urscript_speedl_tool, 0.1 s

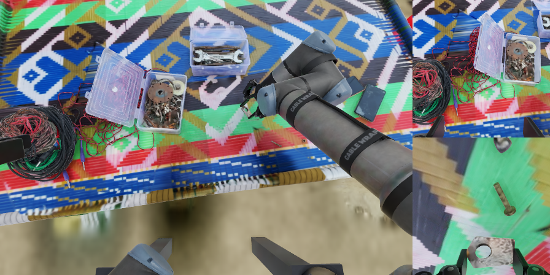R 158 701 319, -47 85 -24, 50 4 -87, 53. L -325 320 92, -3 88 48, 100 2 2, 88. Camera 743, 1 96 29, 100 -1 0

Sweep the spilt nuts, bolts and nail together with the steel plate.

speedl(in_tool([0.029, 0.014, 0.041, 0.00, 0.00, 0.00]), a=5) # right
rq_move(153) # right
speedl(in_tool([0.000, 0.000, 0.000, 0.00, 0.00, 0.00]), a=5) # left
rq_move(0) # left
